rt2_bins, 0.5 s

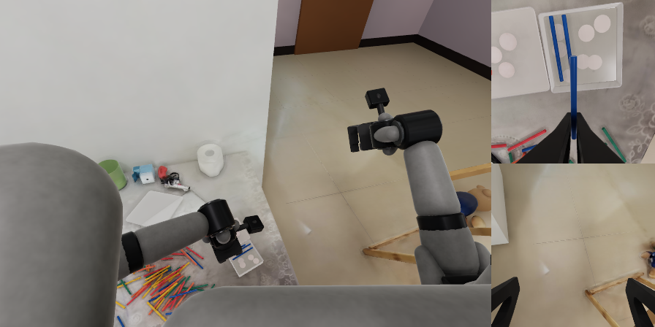R 588 -290 323, 73 -15 -66, 0 -97 23, 89. L 368 103 79, 6 -9 -99, -91 -41 -1, 5. Base. Camera 65 61 749, 70 -1 -71, -1 -100 1

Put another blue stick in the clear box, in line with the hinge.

0 128 128 128 128 128 128 2 134 102 122 121 126 145 244 128 128 128
